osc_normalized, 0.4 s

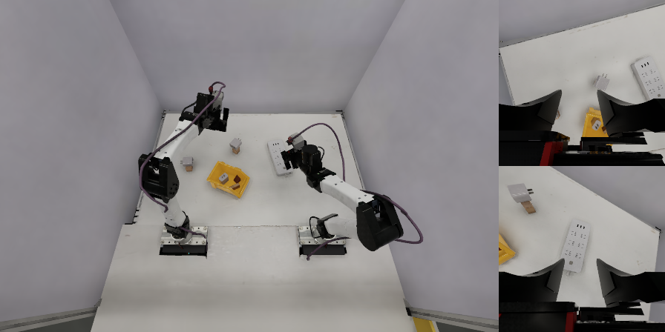R 338 -183 150, 84 31 -45, 43 -88 19, 71. L 467 174 226, 72 -16 -68, -23 -97 -2, 80. Camera -184 18 974, 49 0 -87, 0 -100 0

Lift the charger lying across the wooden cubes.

[0.138, 0.249, 0.024, -0.212, -0.111, 0.353, -0.52, 0.057, -0.245, -0.257, 0.133, 0.293, -0.275, -0.72]
